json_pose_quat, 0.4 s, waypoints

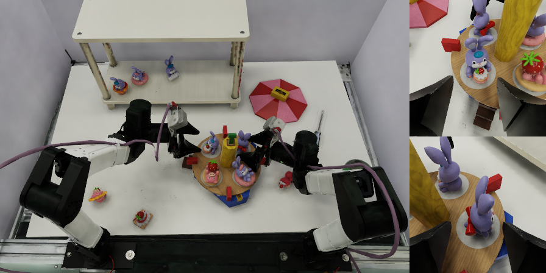R 306 -122 101, 49 86 -16, 86 -50 -6, 69. L 310 33 136, 14 -97 -21, -99 -14 -1, 59. Camera -178 -6 942, 53 1 -85, 1 -100 -1
{"right": {"position": [0.306, -0.122, 0.101], "rotation": [0.343, -0.670, -0.362, -0.550], "gripper": 0.069}, "left": {"position": [0.310, 0.033, 0.136], "rotation": [0.408, 0.588, -0.511, 0.476], "gripper": 0.059}}

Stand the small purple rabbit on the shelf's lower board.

{"right": {"position": [0.320, -0.105, 0.111], "rotation": [0.343, -0.654, -0.372, -0.562], "gripper": 0.070}, "left": {"gripper": 0.060}}
